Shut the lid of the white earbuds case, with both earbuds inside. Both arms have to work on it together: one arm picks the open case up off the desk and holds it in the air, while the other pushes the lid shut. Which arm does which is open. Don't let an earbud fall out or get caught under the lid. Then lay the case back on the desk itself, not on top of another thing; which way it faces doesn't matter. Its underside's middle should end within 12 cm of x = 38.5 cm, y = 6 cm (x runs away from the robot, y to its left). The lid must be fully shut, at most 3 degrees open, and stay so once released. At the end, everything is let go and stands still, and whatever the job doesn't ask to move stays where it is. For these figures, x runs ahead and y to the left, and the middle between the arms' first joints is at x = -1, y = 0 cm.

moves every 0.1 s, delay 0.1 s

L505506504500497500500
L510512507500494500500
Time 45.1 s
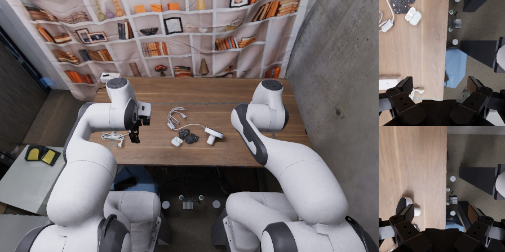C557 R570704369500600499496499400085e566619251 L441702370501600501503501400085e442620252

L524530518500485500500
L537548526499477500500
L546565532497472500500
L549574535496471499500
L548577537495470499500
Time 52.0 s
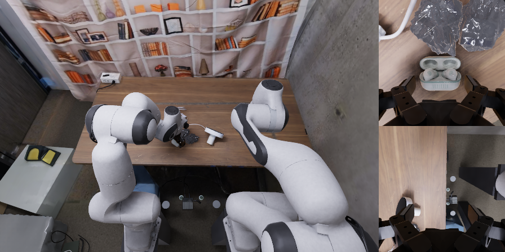C557 R570704369500600499496499400085e566619251 L479778399500600499579500438076e448627334

L499499499500500500460
L499499498500500500460
L499500497500500500460
L499500497500500500460
L500500497500500500460
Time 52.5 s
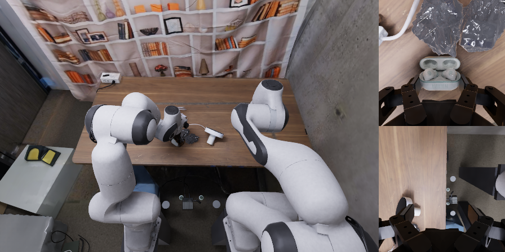C557 R570704369500600499496499400085e566619251 L479777399500600500579500438057e448626334

L500500497
L500500497
L500500497
L500500497
R491504504500500504460 L500497497
R482508507500500508460 L500494498
R460519517500499518460 L500485498500504500490
R440529525500498527460 L500477498500508500490
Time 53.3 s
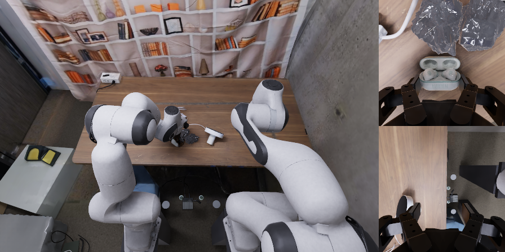C557 R568704369496600500495500400059e566619252 L479777399499600500579500438057e448626333

R429539530500498533460 L500467496499522500490
R426546532499498534461 L500460494499533500490
R427548532499498534476 L499460492500537493490
R450537523498498523491 L497468492500530491490
R451536523499498523500 L495473491500528487490
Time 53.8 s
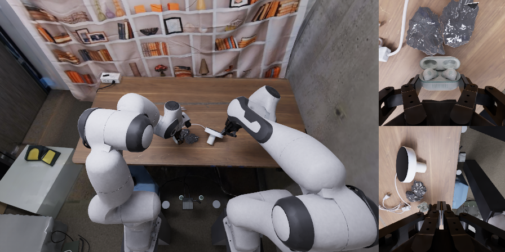C557 R542715379456590502497501400001e573614266 L481766399502600501556500417057e447621326

R467523517499499515500 L494480491500524488490
R457524522501499520500 L497480492501524485490
R469518519501499514499 L499481493503522485490
R457525524501499520499 L500478493504525482490
R469522520500499514499 L501478493505523483490
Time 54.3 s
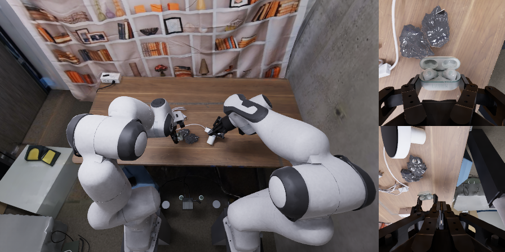C557 R526723383435576501498500400001e573612282 L481759397520598500528494404057e444617317

R457530522500499518499 L502473493506522479490
R468524518500499512499 L502476495506516483490
R455530521500498517499 L503470494507517478490
R454531520500498512499 L505470494506512477490
R451534519500498509499 L506469494505508476490
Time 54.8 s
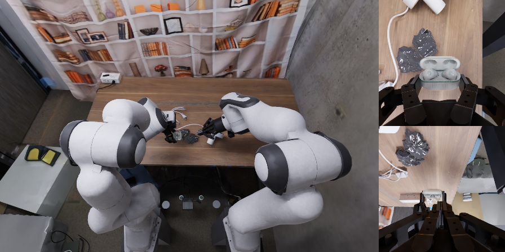C557 R512730388421562502498500400001e567612298 L481751394543590499504497400057e444615311

R462532516500499503499 L504474498504504481490
R469525511 L503480499503502486490
R481516509 L504487500502501491490
R491509508 L504491501502501493490
R496505507 L505493502502501495490
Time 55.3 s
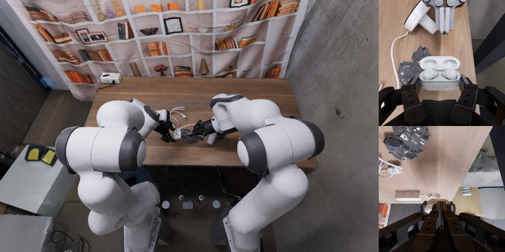C557 R501738391418558500499499400001e560615310 L481745392558581498500498400057e445614307

R497504506 L504493502503501495490
R498505505 L503493503503501496490
R498505505 L503494503503501496490
R498505505 L503494502502501496490
R498505505 L503494502502501496490
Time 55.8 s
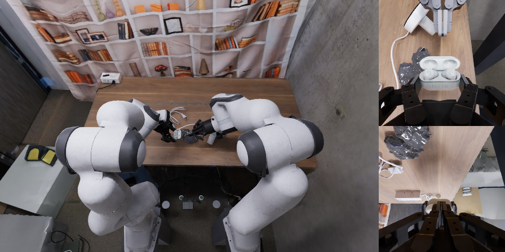C557 R500738391418558500499499400001e559615311 L481744392559581498500498400057e445614306

R498505505 L503494502502501496490
R498505505 L503494503502501496490
R498506504 L503494503502501496490
R498506503 L502494503502501497490
R498505502 L502494503502500497490
R498504501 L502494503502500497490
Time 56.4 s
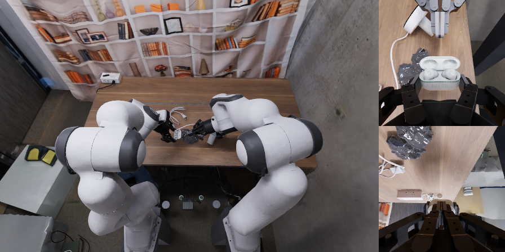C557 R500738392418557501499500400001e559616311 L481744392559581498499498400057e445614306

R498502501 L502494503502500497490
R498502501 L502495503502501497490
R499501500 L502495503502501497490
R499501500 L502496502
L502496502
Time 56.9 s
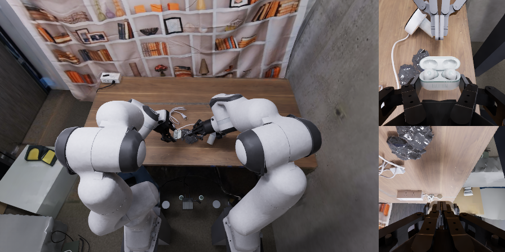C557 R500739393418557501499500400001e559616312 L482744392560580498499499400057e445614306

L502496502
L502496502
L502497502
L502497502
L502497502
L502498502
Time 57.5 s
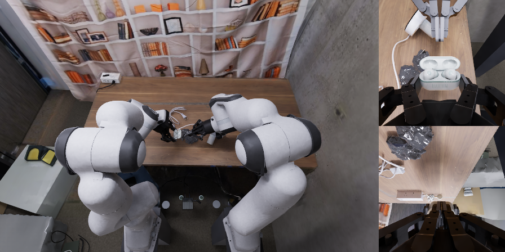C557 R500739392418558501499500400001e558616312 L482743392561579499499499400057e445614306

L502498502
L502498502
R494504501 L502498502
R487508502 L502498502
R482512502 L502498502
R479514501 L501498502
R481508501 L501498502
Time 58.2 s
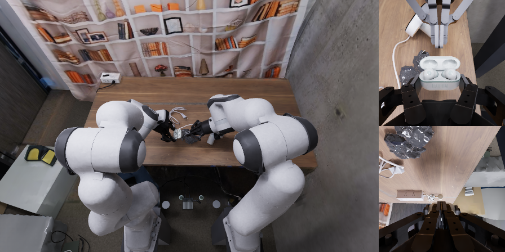C557 R497741393418557502498501400001e557617313 L482743393561579499499499400057e445614306

R485501501 L501499502
R490492502 L501499502
R494487502 L501499502
R496484501 L501499502
R495482499 L501499502
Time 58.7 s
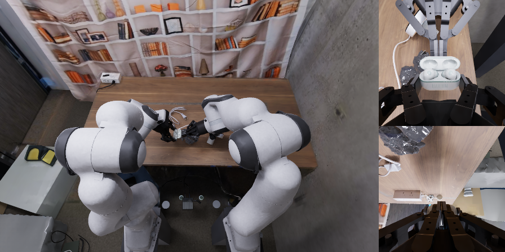C557 R492742393418558501500501400001e554618315 L482743393561579499499500400057e445614306

R492481498
R488480497
R485479496 L503501499
R483478495 L504501498
R485478495 L505501498
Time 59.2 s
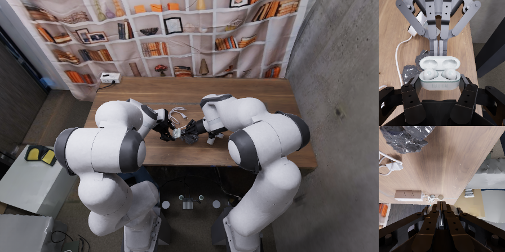C557 R490741394419559502499502400001e554618315 L481742394561579500500500400057e445614306

R486478495498500502499 L506501497
R487478494498500503499 L507501497
R487479494498500503499 L507502496
R487479494498500503499 L507502496
R487479494498500503499 L507502496
R487479494498500503499 L507502496
R487479494498500503499 L507502496
R489478494498500503499 L508502496
R491476494498500503499 L507502496
R492475494498500503499 L507502496
R493473494498500503499 L508502496
R493472494498500503499 L508502496
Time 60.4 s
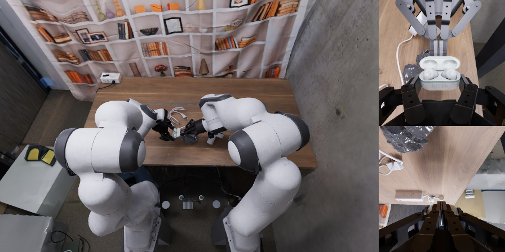C557 R490741395420559502499502400001e554618315 L480742394561579500500501400057e445614306

R493472493498500503499 L508502496
R493474493498499502499 L506502497
R494477492497499502499 L504502498
R496481492497499501499 L502502499
R496481492497499501499 L502502499
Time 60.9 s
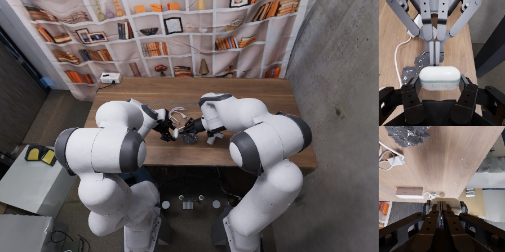C557 R489738395419558503498503400001e555617313 L482742393562579499499500400057e445614306

R496481492497499501499 L502502499
R496481492497499501499 L502502499
R496481492498499501499 L502502499
R496481492 L502502499
R496481492 L502502499
R496481492 L502502499
R502477491498499500499 L503505498500500503490
R508474491498499498499 L503508496500500506490
R522466489498499495540 L505517493500500514490
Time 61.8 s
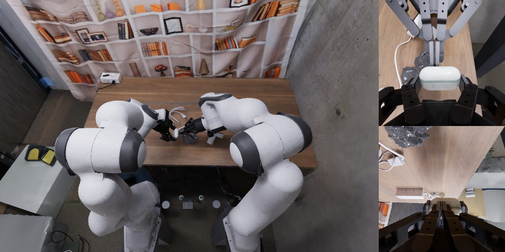C557 R489738395419559502498502400001e555617312 L482742393561579499498500400057e445614306

R536460487498499492540 L505525490500499522490
R546454484498500491540 L502535486500499531490
R555453482498501490540 L501539484500499535490
R562461477498501488540 L500537488501499534490
R548476478498501491540 L499528496502499524490
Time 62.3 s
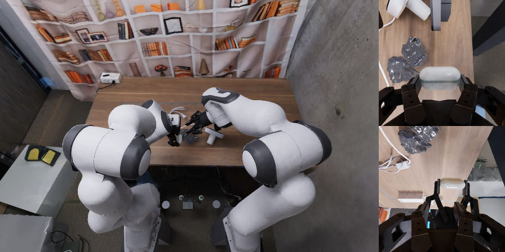C557 R500727395427569500501501400048e562613303 L486751388533594498498498400057e449614305

R547482476498501491531 L499526500502499519490
R533491478497500493519 L497523503502499515490
R540490478497500491507 L497526502501499517490
R532492481497500493500 L499524503501499515490
R540487479497501492500 L502529503501498520490
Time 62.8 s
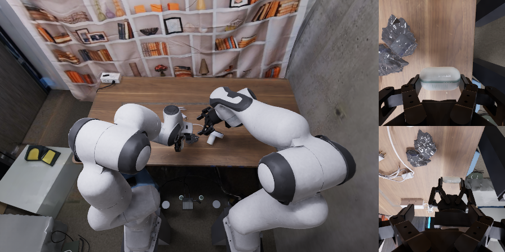C557 R512720392435576501501502400085e569612291 L486760384503600499497499400057e449615311

R548484476497501490500 L504534504501498524490
R557480473497501488500 L504539505500498528490
R561477472497501487500 L505538508500499519490
R562477470497501486500 L504536511500499510490
R555481471498501487500 L498529514500499504490
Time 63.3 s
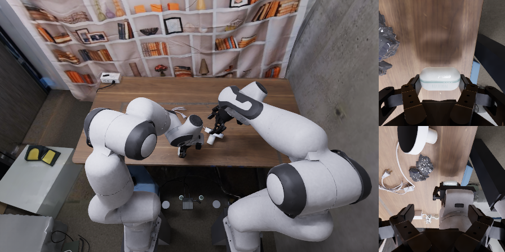C557 R528714389445584499501500400085e573612282 L489770380475597501497500400057e451620323

R548485473498502489500 L492521516
R536492476498502491500 L491514517
R527497478497502493500 L494510516
R519501481497501494500 L496508515
R514503483497501495500 L497508513
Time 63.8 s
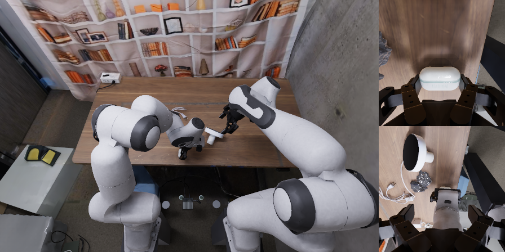C557 R541708386453588500501500400085e575613273 L488777380472596499498498400057e453625331

R512504484497501496500 L497507513
R511503485497502496500 L497506513
R511503485497502496500 L497505513
R511503485497502496500 L497505513
R511503485498501496500 L497505513
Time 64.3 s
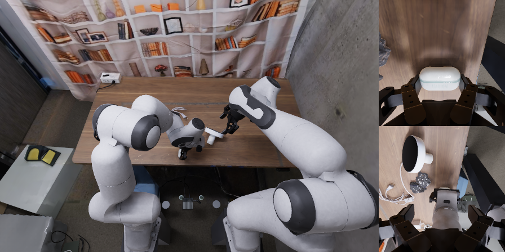C557 R541708385454589499501500400085e575613273 L488777380472596499498498400057e453625331

R512503485498501496500 L497505513
R510502487498501497500 L497505513
R508501489 L497505513
R507501490 L498505511
R507501490 L499504508
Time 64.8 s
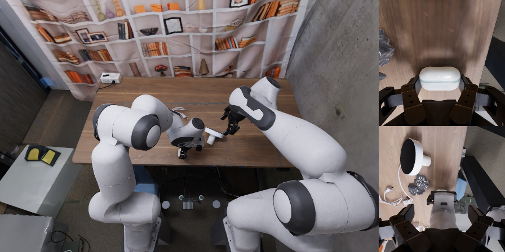C557 R542709384455589498501499400085e575613272 L487778382472596500498500400057e453626332

R507501490 L500503504
R507501490 L499502501
R507501490 L499502499
R507501490 L499502499
R506500492 L499502499
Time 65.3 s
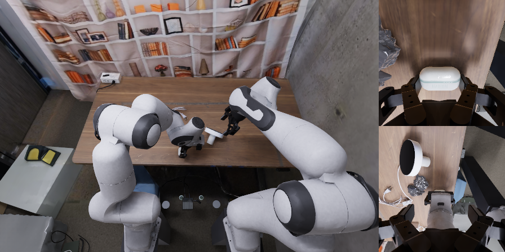C557 R543709384456590498501498400085e575613272 L488778384472596501498500400057e453626333

R504499494 L499502499
R502499497 L499502499
L499502499
L499502499
L499502499499499500519
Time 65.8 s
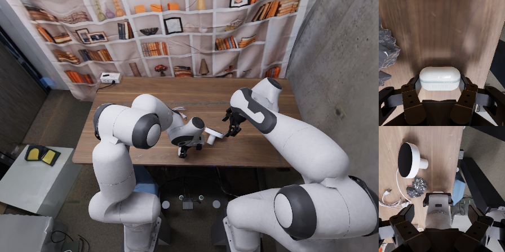C557 R544709382457590498500498400085e575613270 L488778384472596501498500400057e453626333

L499502499499499500519
L499502499499499500519
L499502499499500500514
hold
L499497501
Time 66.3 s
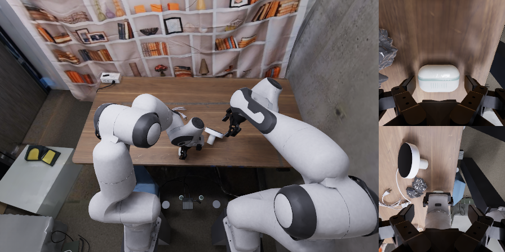C557 R544709382457590498500498400085e575613270 L487779383472596500499499400076e452627334

L500495501
L500495501
L500495501
L500495501
L500495501
L500495501
L500490501501500500509
L499484501501500500509
L498467501501500497509
L495451499500501494500
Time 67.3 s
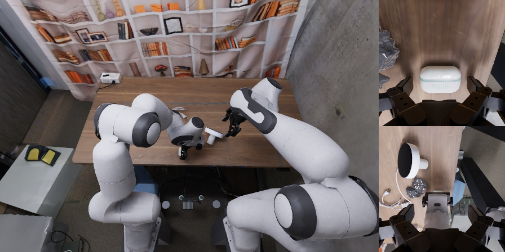C557 R544709382457590498500498400085e575613270 L488779384473596500499499400084e452626333

L490434498500501485500
L484426495501501481500
L478440492504501484500
L473453490506501489500
L478465486505501492500
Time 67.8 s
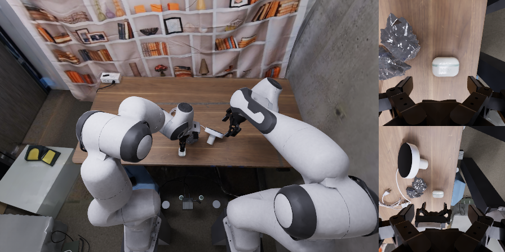C557 R544709382457590498500498400085e575613270 L489760387494600496500496400085e448618318

L487478486503501495500
L491487489503501497500
L493493490
L494496491
L495497492
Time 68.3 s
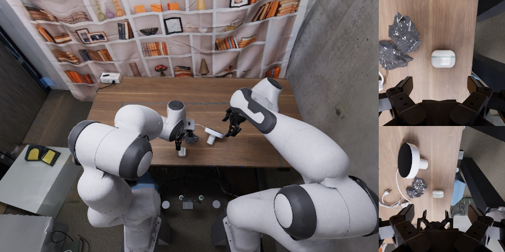C557 R544709382457590498500498400085e575613270 L486754386500600498499498400085e450614307

L495497492
L495496492
L495497492
L495496492
L495496492
L495496492
L495496492
L495496492
L494496493
L495496495
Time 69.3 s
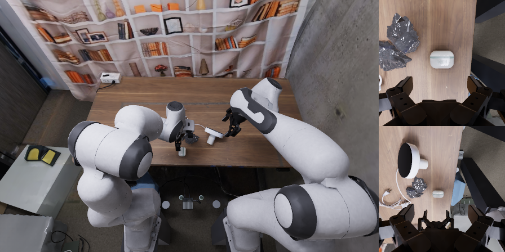C557 R544709382457590498500498400085e575613270 L486754385501600498499498400085e450614306

L496496497
L499497499
hold
hold
hold
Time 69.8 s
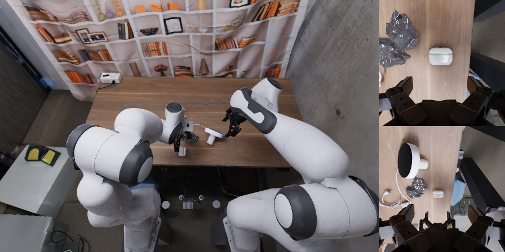C557 R544709382457590498500498400085e575613270 L484753384500600500499500400085e451613303

hold
hold
hold
hold
hold
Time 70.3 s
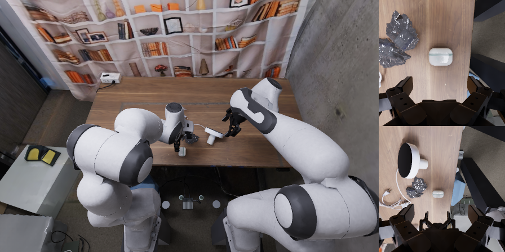C557 R544709382457590498500498400085e575613270 L485753384500600500499500400085e451613303

hold
hold
hold
hold
hold
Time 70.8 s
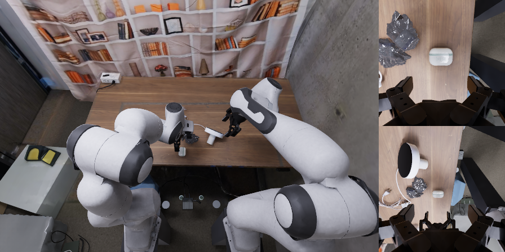C557 R544709382457590498500498400085e575613270 L485753384500600500499500400085e451613303

done
